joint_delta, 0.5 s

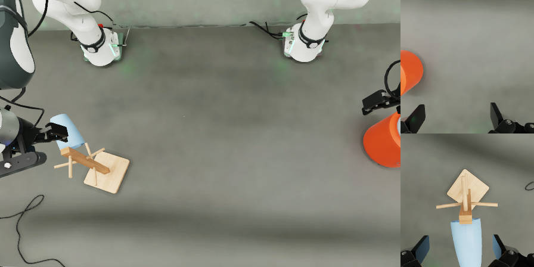R joints 5 24 5 -66 -2 82 -9, 626 -416 421, -12 -3 -99, 33 -94 -1, 89. L joints -7 1 4 -94 0 92 -4, 548 500 446, -4 0 -100, 2 -100 0, 89. Camera 831 29 1052, -35 -3 -94, 0 100 -3

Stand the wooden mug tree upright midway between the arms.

R507549500584486458483500
